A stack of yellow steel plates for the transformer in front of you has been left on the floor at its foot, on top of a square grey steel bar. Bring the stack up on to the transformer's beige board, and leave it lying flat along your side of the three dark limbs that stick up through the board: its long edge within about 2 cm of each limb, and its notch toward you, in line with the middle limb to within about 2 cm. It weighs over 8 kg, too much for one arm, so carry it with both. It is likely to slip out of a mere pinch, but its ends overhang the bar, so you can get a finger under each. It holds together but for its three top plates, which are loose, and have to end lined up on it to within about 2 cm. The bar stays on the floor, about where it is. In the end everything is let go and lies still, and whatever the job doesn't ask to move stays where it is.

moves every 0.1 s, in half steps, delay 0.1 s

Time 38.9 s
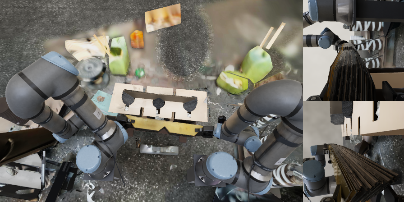C563 R563758336403523509523597497066 L477755346599508492492600498079

R474482537 L481480532
R476486535 L481484530
R476490535 L481488532
R476494535 L481490532
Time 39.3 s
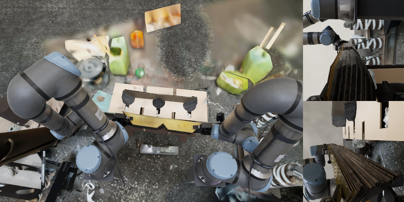C563 R560757339403524509523597497066 L475754350599508492492600498079

R476496535 L481492532
R478496534 L483494529
R481496530 L485496524
R482496527 L487496522
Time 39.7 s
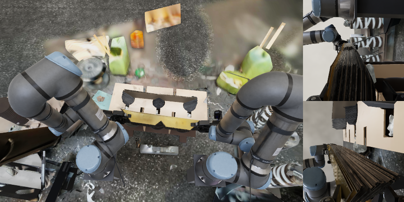C563 R557757344403524509523597496066 L472754354599508492492600498079

R483498525 L489498521
R485498522 L490498519
R487498522 L490498519
R486498520 L492498516
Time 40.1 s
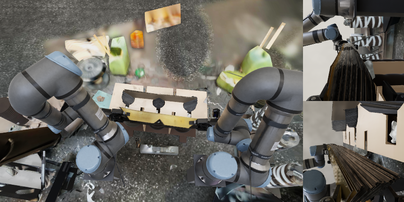C563 R556757346403524509523597496066 L470754356599508492492600498079

R488498519 L493498514
R490498517 L495498514
R490498517 L495498512
R491498515 L497498511
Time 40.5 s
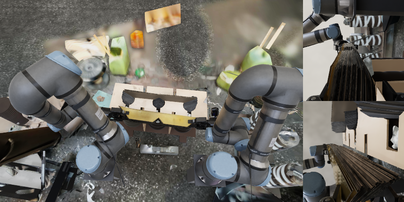C563 R555758348403524509524597496066 L469755358599508492492600498079

R493496512 L498496507
R494496510 L500498506
R496498509 L499498504
R496498507 L501498504
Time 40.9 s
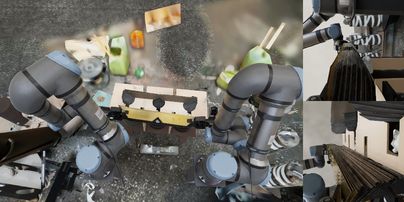C563 R554758349403524509524597496066 L468755359599508492492600498079

R496498507 L501500504
R496498507 L501500504
R496498507 L501500504
R496498507 L501500504
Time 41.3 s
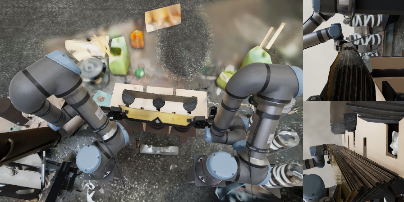C563 R553759350403524509524597496066 L468756360599508492492600498079

R496498507 L501500504
R496498507 L501500504
R498498507 L501500504
R498498507 L502502501
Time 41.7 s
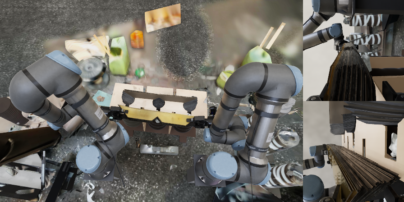C563 R553760350403524509524597496066 L467757361599508492492600498079

R497500505 L502502501
R499500504 L502502501
L504502499
R499496502
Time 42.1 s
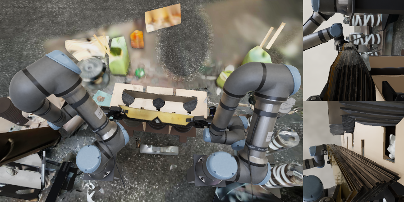C563 R553760351403524509524597496066 L467757361599507492492600498079

R499494502 L504498499
R499494502 L504496499
R499494502 L504496499
R499494502 L504496499
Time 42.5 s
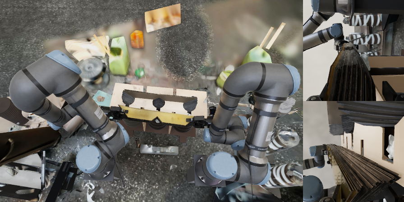C563 R553761351403524509524597496066 L467757361599508492492600498079

R498494500 L504496499
R498494500 L504496499
R498494500 L503496497
R498494500 L503496497
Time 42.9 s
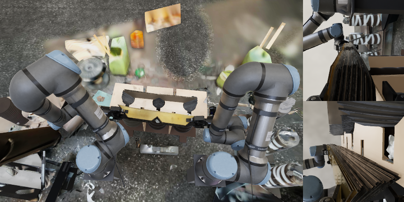C563 R553761351403524509524597496066 L467758361599508492492600498079

R498494500 L503496497
R498494500 L503496497
R500494500 L503496497
R500494500502500501522 L503494497
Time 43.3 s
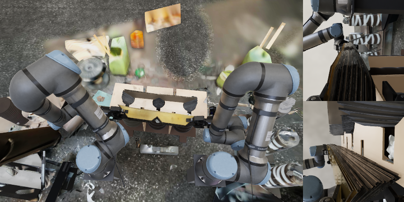C563 R553761351403524509524597496066 L467758361599508492492600498079

R500494500502500501522 L503494497
R500496498502500501522 L503494497
R499496496502500501522 L503494497
R493496487500496502521 L503494497
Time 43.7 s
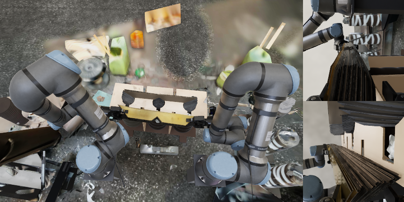C563 R553760351403523509523597498085 L467758361599508492492600498079

R488500478500492500507 L504494499
R484500469500488500500 L504494499
R481500466500484500500 L504494499
R478500462500484500500 L504494499
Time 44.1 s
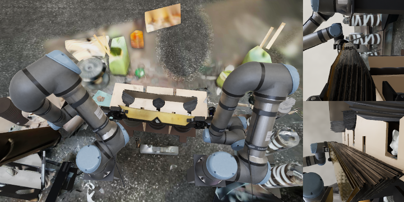C563 R551760348403523506523597498088 L467758361599508492492600498079

R478500460500482500500 L504494499
R478500460500482500500 L504494499
R478498460500482500500 L504494499
R478498460500482500500 L504494499
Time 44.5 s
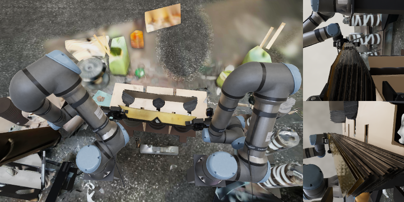C563 R548760343403522498522597500088 L467758361599508492492600498079

R478498460500482500500 L504494499
R478494462500482500500 L504494499
R479488464500482500500 L504494499
R481480474500488500500 L503494497
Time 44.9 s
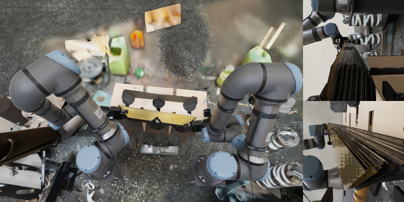C563 R546760339403522491522597501088 L467758361599508492492600498079

R486470485502492500500 L503494497
R488464493 L503494497
R491460498 L503494497
R492458502 L503494497
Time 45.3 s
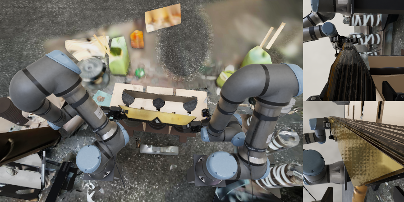C563 R544756337403523488522597503088 L467758361599508492492600498079

R493456504 L504494499
R495462512 L504494499
R497468519 L504494499
R500478527500502500500 L504494499498496499490
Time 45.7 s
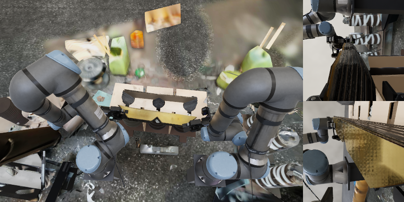C563 R543752338403523488522597503088 L467758361599508492492600498079

R502486533500504500500 L504494501498494499490
R503492528 L504494501498494499490
R503494530500506500500 L504496501500492498490
R504496532502508500500 L504496501500492500490
